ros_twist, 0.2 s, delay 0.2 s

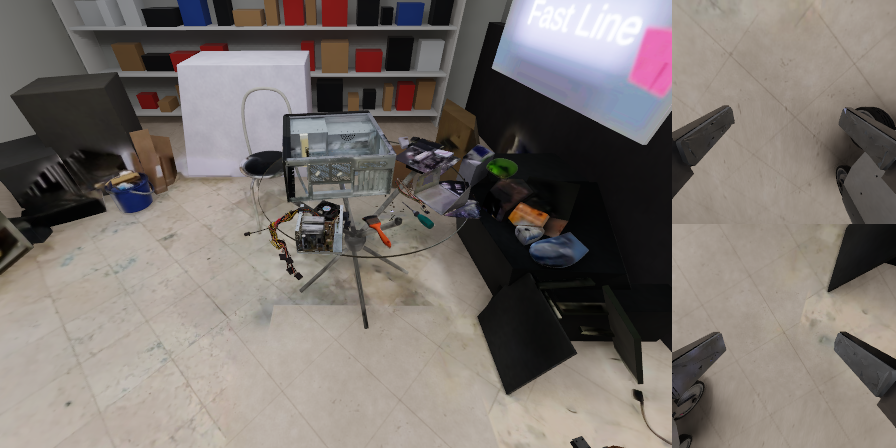R 567 -543 -211, 38 11 -92, 25 -97 -1, 84. L 303 463 -331, 11 1 -99, -1 -100 -1, 84. Base. Camera 403 -1 658, 76 0 -65, 0 -100 0

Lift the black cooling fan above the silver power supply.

right_twist: {linear: {x: 0.137, y: -0.078, z: 0.270}, angular: {x: 0.02, y: -0.10, z: 0.53}}
right_gripper: {position: 0.084}
left_twist: {linear: {x: 0.000, y: 0.000, z: 0.000}, angular: {x: 0.00, y: 0.00, z: 0.00}}
left_gripper: {position: 0.084}
cmd_vel: {linear: {x: 0.000, y: 0.000}, angular: {z: 0.00}}
